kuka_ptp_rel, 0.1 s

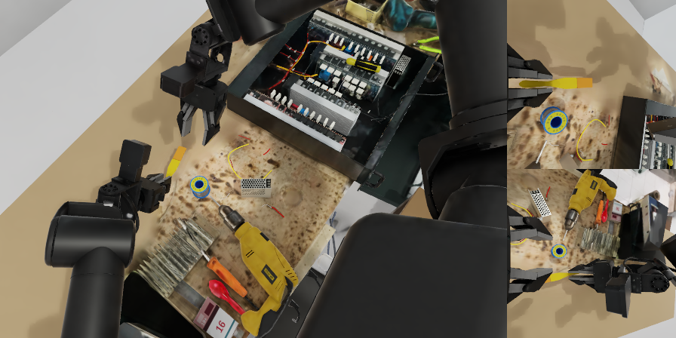R joints 62 -129 -36 -92 -56 -4 50, 458 -218 199, -7 54 -84, 99 12 0, 44. L joints -56 10 -70 -68 26 40 -34, 509 -119 70, 14 -64 -75, -98 -22 1, 14. Camera 152 30 819, 23 -36 -91, -84 -55 0

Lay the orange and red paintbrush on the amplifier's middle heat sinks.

R: GRIP(44.9)
L: PTP_REL {A1 -0.25, A2 2.25, A3 0.54, A4 -5.89, A5 1.25, A6 3.52, A7 0.36}
L: GRIP(0.0)
